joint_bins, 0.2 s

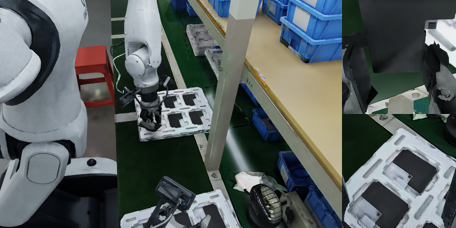R joints -147 -26 122 -98 -52 -39 -22, 317 -389 174, 67 64 -38, 69 -72 0, 81. L joints -21 -95 56 -104 125 -21 6, 285 10 70, 7 -16 -98, 69 72 -7, 40. Camera 218 -654 726, 14 73 -67, 98 -19 0

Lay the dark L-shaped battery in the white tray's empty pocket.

128 128 128 128 128 128 128 170 122 126 139 126 153 146 130 0
